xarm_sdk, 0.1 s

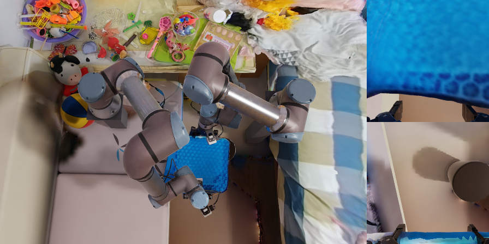R -109 -57 412, -30 4 -95, -13 -99 0, 88. L -405 -28 418, 8 0 -100, 1 -100 0, 87. Camera -435 43 2004, 26 1 -97, 2 -100 0
right.set_servo_cartesian([-108.8, -56.6, 411.8, 179.8, 17.4, -7.8])
right.set_gripper_position(850)
left.set_servo_cartesian([-405.2, -28.0, 417.7, 179.8, -4.5, 0.3])
left.set_gripper_position(847)

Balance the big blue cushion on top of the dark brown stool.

right.set_servo_cartesian([-98.7, -64.6, 410.5, 179.8, 17.9, -5.3])
left.set_servo_cartesian([-387.1, -49.1, 411.6, 179.8, -5.1, 2.8])
